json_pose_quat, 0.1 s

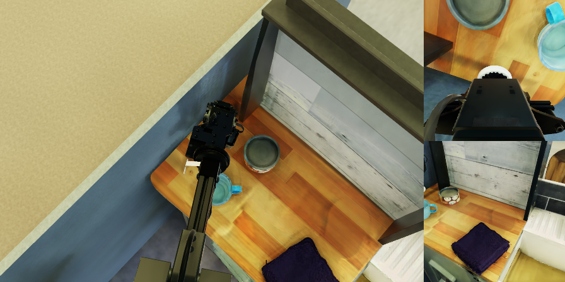R 351 231 60, 6 17 -98, -95 -29 -11, 13. Camera 153 55 895, 22 19 -96, 66 -75 0
{"arm": {"position": [0.351, 0.231, 0.060], "rotation": [0.085, -0.802, 0.590, 0.026], "gripper": 0.013}}

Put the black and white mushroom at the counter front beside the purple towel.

{"arm": {"position": [0.333, 0.185, 0.093], "rotation": [0.093, -0.819, 0.566, 0.025], "gripper": 0.000}}
